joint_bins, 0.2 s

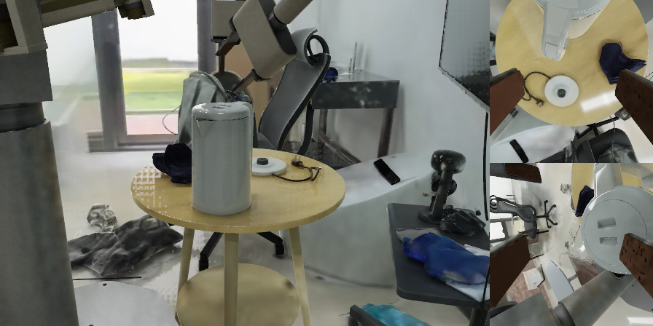R joints 7 56 -90 -42 -61 -148, 450 -43 327, -21 76 -61, 15 -59 -79, 84. L joints -14 87 -62 -107 97 72, 529 76 306, -7 -5 -100, -73 68 2, 84. Camera 41 -900 435, 44 84 -32, 89 -46 1

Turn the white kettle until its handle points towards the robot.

128 128 128 128 128 128 255 131 136 134 130 126 149 255
